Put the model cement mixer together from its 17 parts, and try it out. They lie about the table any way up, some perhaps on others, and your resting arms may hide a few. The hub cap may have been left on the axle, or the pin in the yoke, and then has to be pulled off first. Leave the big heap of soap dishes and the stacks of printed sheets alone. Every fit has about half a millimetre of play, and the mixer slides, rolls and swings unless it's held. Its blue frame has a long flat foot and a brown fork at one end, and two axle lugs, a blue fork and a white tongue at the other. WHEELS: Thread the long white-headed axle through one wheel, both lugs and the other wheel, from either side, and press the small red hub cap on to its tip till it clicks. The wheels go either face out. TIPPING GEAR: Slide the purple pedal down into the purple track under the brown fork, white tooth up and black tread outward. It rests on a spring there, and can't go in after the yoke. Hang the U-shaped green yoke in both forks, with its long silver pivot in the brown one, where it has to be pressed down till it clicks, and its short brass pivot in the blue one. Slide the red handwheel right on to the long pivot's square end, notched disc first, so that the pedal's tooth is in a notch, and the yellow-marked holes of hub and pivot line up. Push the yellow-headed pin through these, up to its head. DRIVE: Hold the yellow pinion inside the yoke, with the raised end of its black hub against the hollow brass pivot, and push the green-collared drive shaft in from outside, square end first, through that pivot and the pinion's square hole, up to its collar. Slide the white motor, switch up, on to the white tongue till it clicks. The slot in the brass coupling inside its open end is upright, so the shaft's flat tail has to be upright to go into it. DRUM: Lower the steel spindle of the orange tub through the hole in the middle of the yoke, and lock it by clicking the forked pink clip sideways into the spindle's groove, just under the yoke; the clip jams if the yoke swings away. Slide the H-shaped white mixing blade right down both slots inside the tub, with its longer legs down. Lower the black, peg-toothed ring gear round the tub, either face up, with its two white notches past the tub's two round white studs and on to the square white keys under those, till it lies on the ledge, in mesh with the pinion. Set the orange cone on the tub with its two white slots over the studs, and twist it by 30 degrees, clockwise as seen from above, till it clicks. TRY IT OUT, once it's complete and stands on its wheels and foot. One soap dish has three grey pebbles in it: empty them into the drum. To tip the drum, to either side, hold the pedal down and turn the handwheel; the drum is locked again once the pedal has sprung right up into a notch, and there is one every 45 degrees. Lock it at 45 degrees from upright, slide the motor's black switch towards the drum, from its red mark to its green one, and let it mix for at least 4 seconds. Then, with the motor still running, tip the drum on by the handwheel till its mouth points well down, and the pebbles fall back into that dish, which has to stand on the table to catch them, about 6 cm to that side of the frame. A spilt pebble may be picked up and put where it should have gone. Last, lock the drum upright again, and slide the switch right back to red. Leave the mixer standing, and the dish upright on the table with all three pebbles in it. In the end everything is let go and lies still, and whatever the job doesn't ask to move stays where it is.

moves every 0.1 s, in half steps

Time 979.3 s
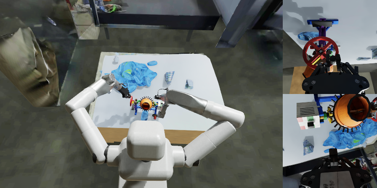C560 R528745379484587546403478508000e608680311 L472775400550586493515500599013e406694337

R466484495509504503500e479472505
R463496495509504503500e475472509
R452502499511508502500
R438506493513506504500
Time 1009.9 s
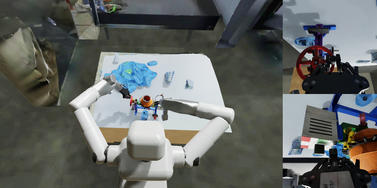C560 R532773386489586550402500479000e607693319 L473782402550586493515500599013e409697339

hold
hold
hold
hold
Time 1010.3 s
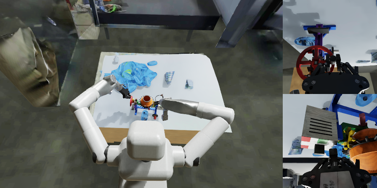C560 R532773386489586550402500479000e607693319 L473782402550586493515500599013e409697339

hold
hold
hold
hold
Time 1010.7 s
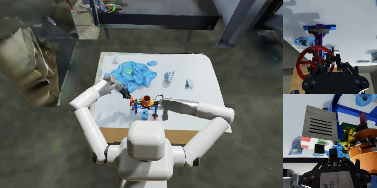C560 R532773386489586550402500479000e607693319 L473782402550586493515500599013e409697339

hold
hold
hold
hold
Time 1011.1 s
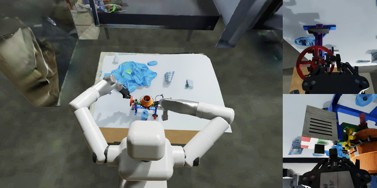C560 R532773386489586550402500479000e607693319 L473782402550586493515500599013e409697339

hold
hold
hold
hold
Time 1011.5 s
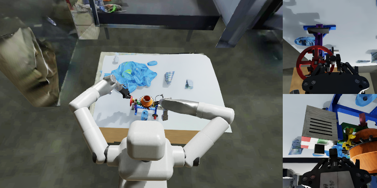C560 R532773386489586550402500479000e607693319 L473782402550586493515500599013e409697339

hold
hold
hold
hold
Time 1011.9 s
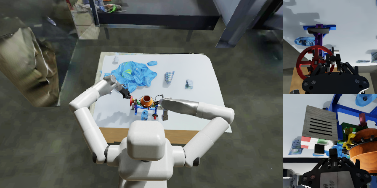C560 R532773386489586550402500479000e607693319 L473782402550586493515500599013e409697339

hold
hold
hold
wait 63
R510500498499500499500
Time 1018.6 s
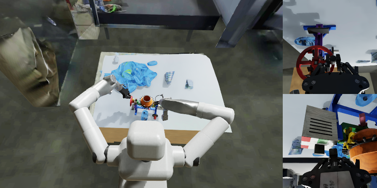C560 R532773386489586550402500479000e608693319 L473782402550586493515500599013e409697339

R518500498
R524498498
R523498497
R516498498
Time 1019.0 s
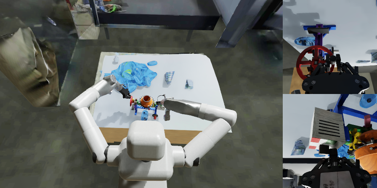C560 R536773386489586549402500479000e610693317 L473782402550586493515500599013e409697339

R514500497
R514500497
R516500498
R516500498
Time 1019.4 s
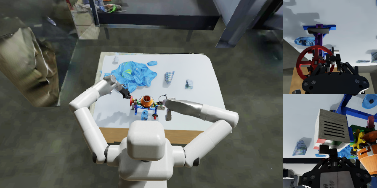C560 R539773385489586549402500479000e612694315 L473782402550586493515500599013e409697339

R516500498
R516498498
R511498497
R507498498
